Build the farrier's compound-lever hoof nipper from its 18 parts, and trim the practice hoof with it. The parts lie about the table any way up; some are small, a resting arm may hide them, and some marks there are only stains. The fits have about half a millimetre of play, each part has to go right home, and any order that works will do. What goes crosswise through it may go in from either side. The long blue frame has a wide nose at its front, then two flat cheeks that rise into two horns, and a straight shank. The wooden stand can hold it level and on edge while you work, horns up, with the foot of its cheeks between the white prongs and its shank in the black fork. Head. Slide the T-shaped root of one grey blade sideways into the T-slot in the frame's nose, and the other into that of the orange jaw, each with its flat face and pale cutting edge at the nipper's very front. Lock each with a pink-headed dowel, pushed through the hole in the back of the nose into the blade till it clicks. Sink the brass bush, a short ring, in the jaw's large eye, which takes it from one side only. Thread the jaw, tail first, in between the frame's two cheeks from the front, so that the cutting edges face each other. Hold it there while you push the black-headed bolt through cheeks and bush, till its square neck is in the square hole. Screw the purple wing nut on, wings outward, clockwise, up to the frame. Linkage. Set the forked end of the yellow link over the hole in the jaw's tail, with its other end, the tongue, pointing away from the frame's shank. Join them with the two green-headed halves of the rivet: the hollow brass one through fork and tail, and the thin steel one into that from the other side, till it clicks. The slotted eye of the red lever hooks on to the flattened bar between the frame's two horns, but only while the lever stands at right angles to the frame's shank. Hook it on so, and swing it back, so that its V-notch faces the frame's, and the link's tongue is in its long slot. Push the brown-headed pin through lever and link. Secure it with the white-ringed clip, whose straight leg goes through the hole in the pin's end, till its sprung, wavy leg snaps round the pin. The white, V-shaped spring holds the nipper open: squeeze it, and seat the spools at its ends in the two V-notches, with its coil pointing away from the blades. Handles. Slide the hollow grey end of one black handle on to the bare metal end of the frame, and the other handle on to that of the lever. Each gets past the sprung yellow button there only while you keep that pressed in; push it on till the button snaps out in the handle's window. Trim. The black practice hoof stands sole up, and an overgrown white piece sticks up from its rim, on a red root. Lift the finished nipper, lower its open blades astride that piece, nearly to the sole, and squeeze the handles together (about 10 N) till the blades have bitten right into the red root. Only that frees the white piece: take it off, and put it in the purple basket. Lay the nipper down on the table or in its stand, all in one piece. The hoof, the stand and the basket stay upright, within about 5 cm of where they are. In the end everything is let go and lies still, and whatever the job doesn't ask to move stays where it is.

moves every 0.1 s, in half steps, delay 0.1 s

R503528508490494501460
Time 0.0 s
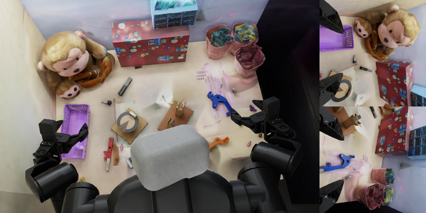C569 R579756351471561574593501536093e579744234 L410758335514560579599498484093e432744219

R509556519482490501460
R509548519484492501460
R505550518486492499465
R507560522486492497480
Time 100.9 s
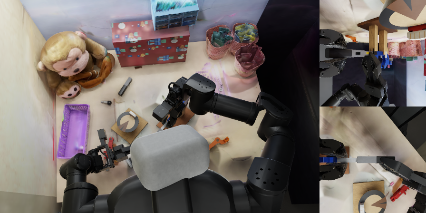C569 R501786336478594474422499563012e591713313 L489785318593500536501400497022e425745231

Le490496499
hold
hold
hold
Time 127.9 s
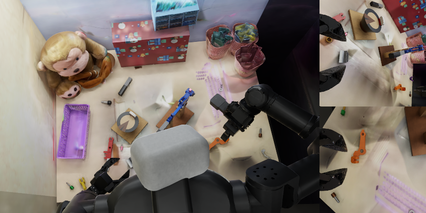C569 R573793326506600495574499567041e622699292 L457798296552561560565518426059e423712182

R506524494492510495500e491494519 L496502500490504507500
R504510498 L496504502483508509500
L492516495471510514500
L496508506479510511500
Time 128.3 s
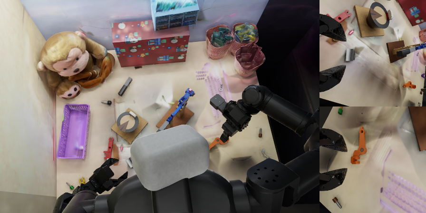C569 R574797324508599490578500563041e620699295 L455800294549573548561511422059e420714185

L503506508490508505500
Re499486508 L500512502492504503500
Re501482510 L502510502492504503500
R504498500 L500510502492504503500
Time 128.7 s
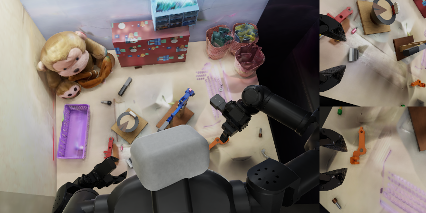C569 R574797325508599490578500563041e620698295 L454802295547579539558506418059e416718190

L500508502492504503500
L500510500492504503500
L502504502
hold
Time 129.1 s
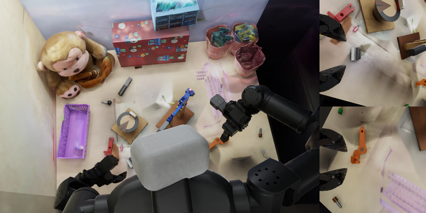C569 R574797325508599490578500563041e621697296 L454804295546582534556503417059e414720193

hold
hold
hold
hold
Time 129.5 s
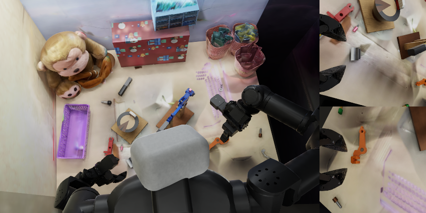C569 R574797325508599490578500563041e621697296 L454804295546582533555503417059e414721194

R500520500 L512516507502500498500
R500536500 L521528511
R498538496 L521530509502500496500
R498532496 L517524509
R500526494 L512522507
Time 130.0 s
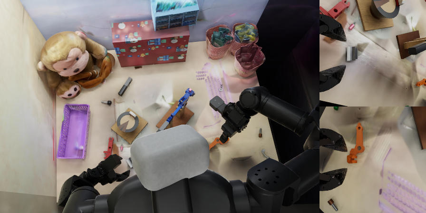C569 R574803325508599491578499563041e620699296 L457808297547581535555503417059e415723196

R500522494 L511518509
R500518496 L510516507
R500516496e497494508 L508512505
R500514496e497492508 L506510504
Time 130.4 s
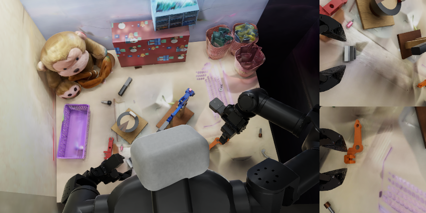C569 R574807324508599491578500563041e619700296 L459812298548581535555503417059e415725197

R504510498 L506510504
R500510500 L506510504
R500512498 L506510504
R500510498 L504506504
